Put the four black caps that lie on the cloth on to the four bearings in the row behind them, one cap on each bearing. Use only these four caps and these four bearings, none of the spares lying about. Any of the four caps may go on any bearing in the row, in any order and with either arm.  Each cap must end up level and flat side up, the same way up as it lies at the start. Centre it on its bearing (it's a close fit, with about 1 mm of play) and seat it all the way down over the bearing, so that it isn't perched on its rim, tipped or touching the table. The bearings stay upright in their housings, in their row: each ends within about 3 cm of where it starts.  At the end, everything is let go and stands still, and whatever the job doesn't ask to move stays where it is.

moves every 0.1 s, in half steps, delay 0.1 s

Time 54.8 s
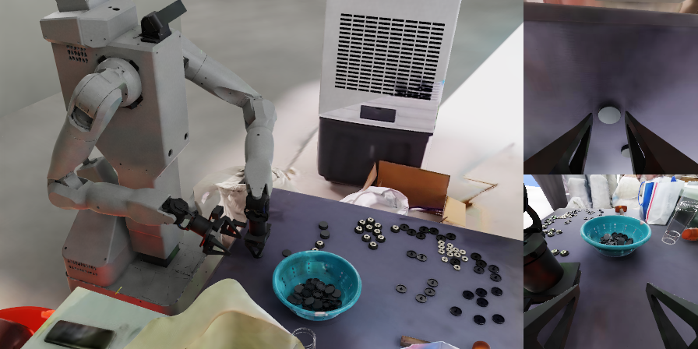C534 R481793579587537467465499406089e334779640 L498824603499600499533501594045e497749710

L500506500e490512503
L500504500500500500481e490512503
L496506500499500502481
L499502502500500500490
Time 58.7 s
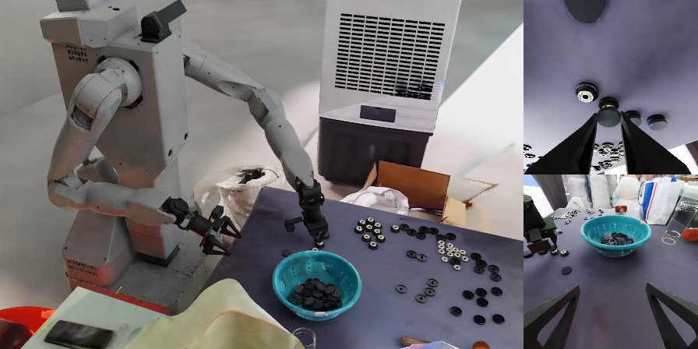C534 R481793579587537467465499406089e334779640 L551820615518598503478501598032e503742712

L503512499
L506508500
L508508501
L508506501
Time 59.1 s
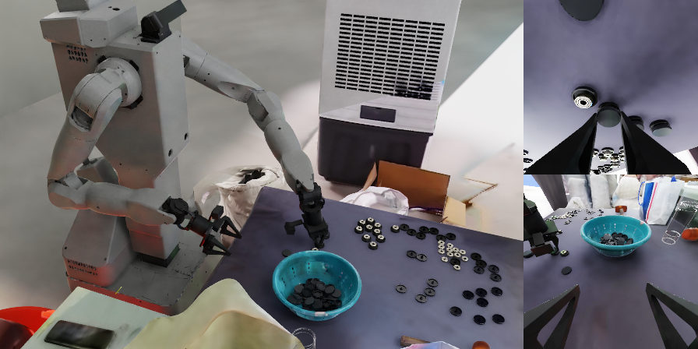C534 R481793579587537467465499406089e334779640 L552822615518598503478501598032e502742711

L507506503498500506500
L506504500497500509500
L503506503496500516500
L506504502496500518500
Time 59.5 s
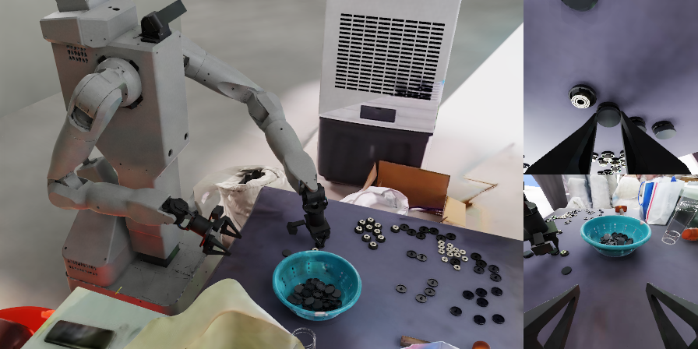C534 R481793579587537467465499406089e334779640 L554823616510599501479501598032e502742710

L504504501497500518500
L503506503498498516500
L500504500498500512500
L498502499500500506500
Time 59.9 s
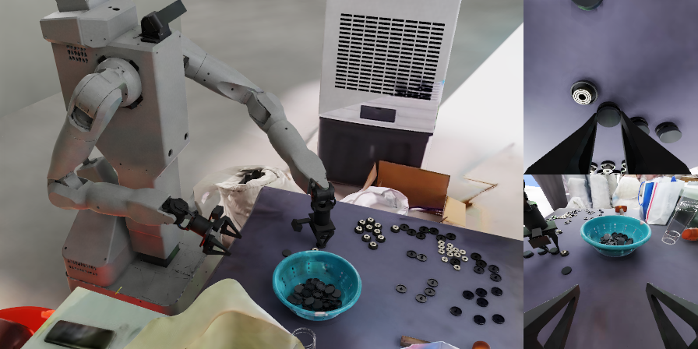C534 R481793579587537467465499406089e334779640 L555823616501600499479502598032e502742708

hold
hold
hold
hold
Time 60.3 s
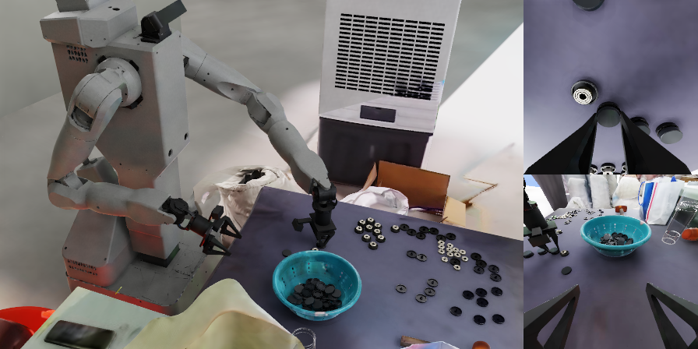C534 R481793579587537467465499406089e334779640 L555823615501600499479501598032e502742708

L499500502499500502514
L499500502499500502514
L499500502500500500510
L501498503
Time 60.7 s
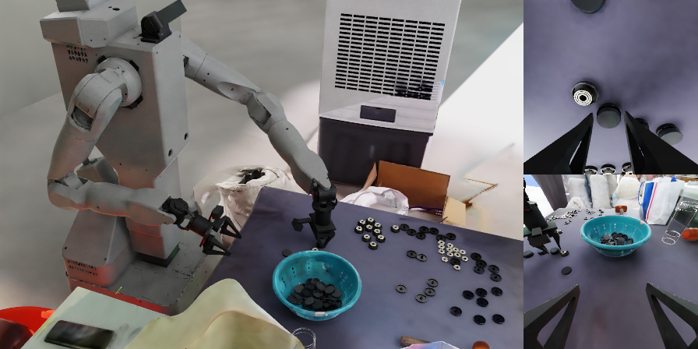C534 R481793579587537467465499406089e334779640 L554823615500600499479501598045e502742708

L503486503
L504474506
L481458493
L461450485
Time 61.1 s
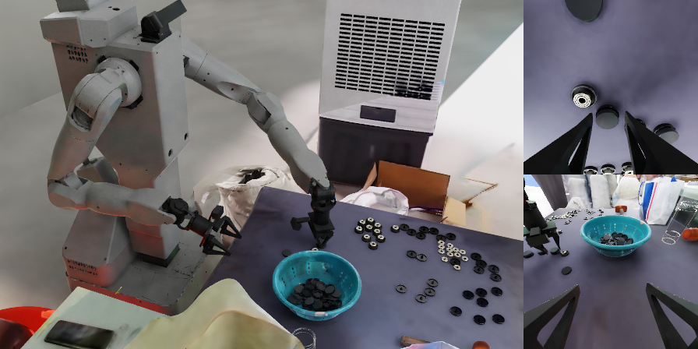C534 R481793579587537467465499406089e334779640 L552821616499600500479500598045e502742709

L418464463498498499500
L387482449
L383496448
L387510454499500502500
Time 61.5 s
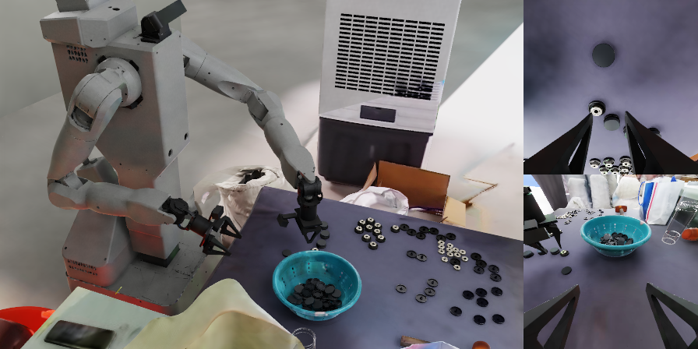C534 R481793579587537467465499406089e334779640 L532814607500600499477501597045e501744710

L422518469
L456518481
L484512492
L499508497
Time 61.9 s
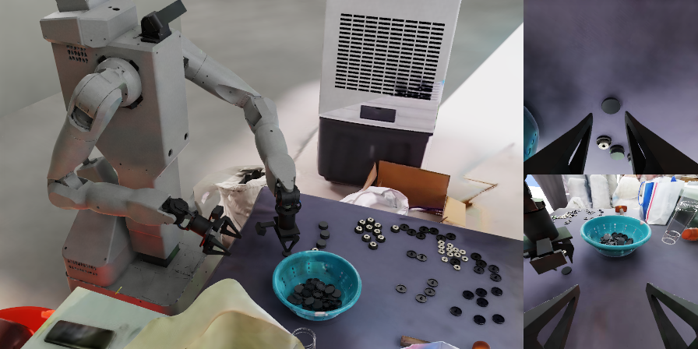C534 R481793579587537467465499406089e334779640 L522818603499600500478500597045e498747708

L504508500
L504510500
L502510501
L502510501
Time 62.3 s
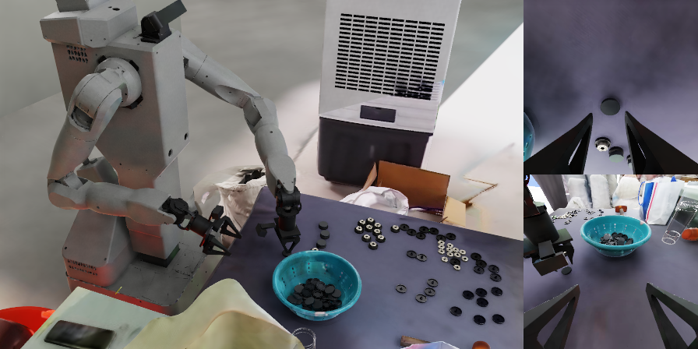C534 R481793579587537467465499406089e334779640 L523819604499600500476500597045e498748708

L501508498
L501506496
L500504496
L499502497
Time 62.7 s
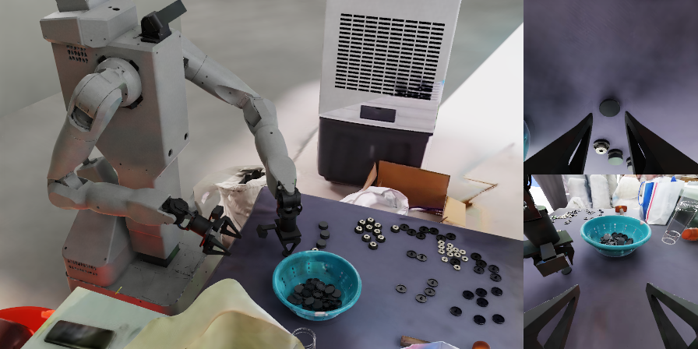C534 R481793579587537467465499406089e334779640 L524820604499600499476500597045e498748708

L499500497
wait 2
L500504500
L499510502
L499516502
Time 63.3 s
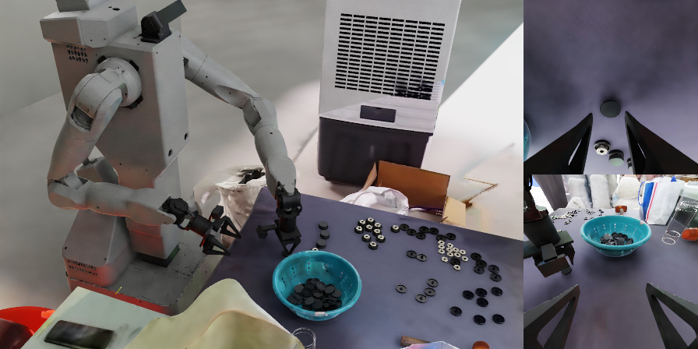C534 R481793579587537467465499406089e334779640 L523821604499600499476501597045e497749708

L499520504
L499518502
L498514499
L499508497
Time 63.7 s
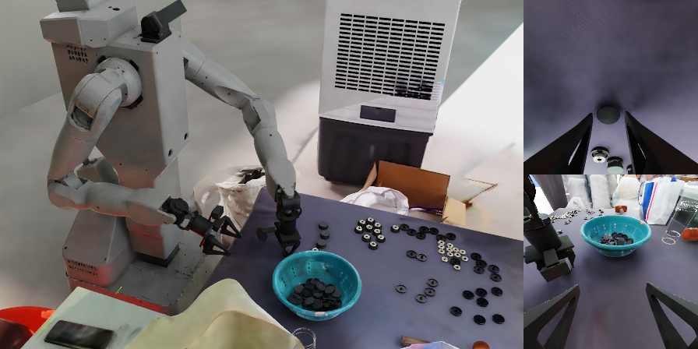C534 R481793579587537467465499406089e334779640 L523825604499600499476501597045e497749708

L499506497
L499504497498500499481
L501502498500500500481
L500500500500500500490
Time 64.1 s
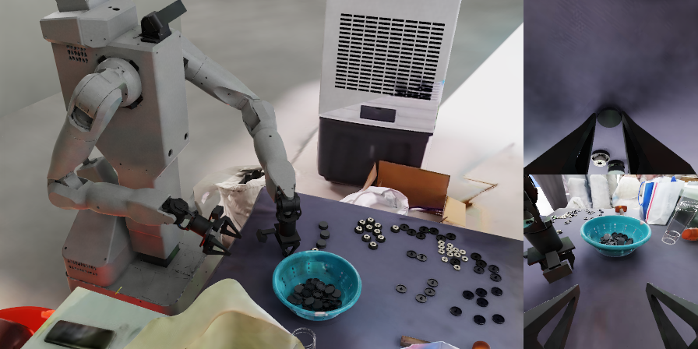C534 R481793579587537467465499406089e334779640 L523825604499600499476501597032e496750708

L500500500500500500494
L500500500500500500494
L500500500500500500494
L500486500500500500504
L500474500
L510444502501500496500
L516418502501502492500
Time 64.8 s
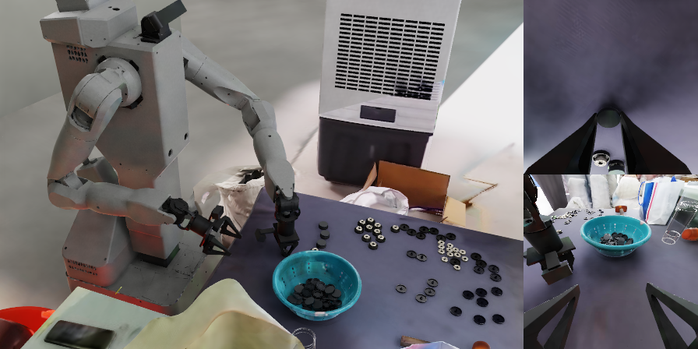C534 R481793579587537467465499406089e334779640 L521823604499600500478500597032e498748708

L565412503501500485500
L605420505501500481500
L612456508503500480500
L601486510505502481500
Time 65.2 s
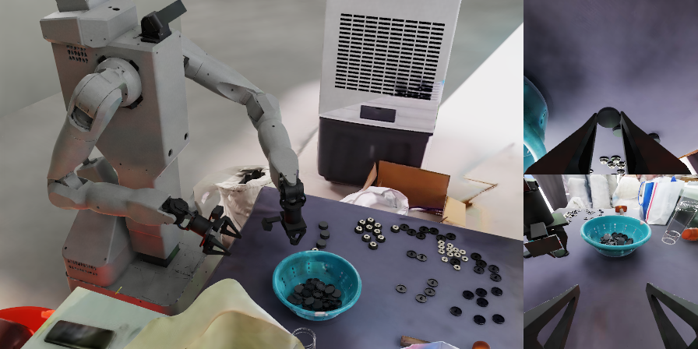C534 R481793579587537467465499406089e334779640 L539808605512599501479501598032e502742708

L568506506504502484500
L537516503503502491500
L508514496
L499508491
